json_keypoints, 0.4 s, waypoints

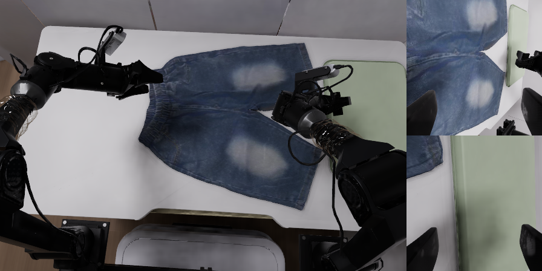R 380 -306 105, 33 -63 -70, -2 -75 66, 69. L 377 149 189, 20 -79 -58, 2 -58 81, 70. Camera 71 2 858, 27 2 -96, 6 -100 0
{"right": {"points": [340.2, -230.2, 189.0, 380.8, -272.3, 75.1, 379.0, -339.3, 134.3]}, "left": {"points": [353.2, 244.4, 258.7, 378.3, 123.0, 226.0, 376.4, 175.6, 153.0]}}

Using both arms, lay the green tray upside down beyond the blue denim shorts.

{"right": {"points": [341.1, -233.1, 195.0, 379.1, -281.6, 82.6, 380.2, -345.2, 146.7]}, "left": {"points": [353.3, 244.1, 258.6, 378.2, 122.8, 225.7, 376.4, 175.3, 153.0]}}
